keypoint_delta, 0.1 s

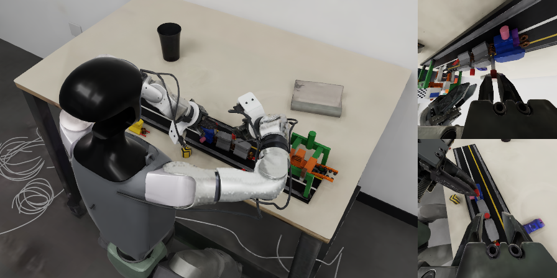R 82 827 804, -46 65 61, 80 0 60, 32. L 10 839 831, 64 70 32, -45 0 90, 10. Camera 923, 0 73 68, 100 0 0

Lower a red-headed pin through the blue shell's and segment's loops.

R500500500497500497504500503 L500508500504499492496499511
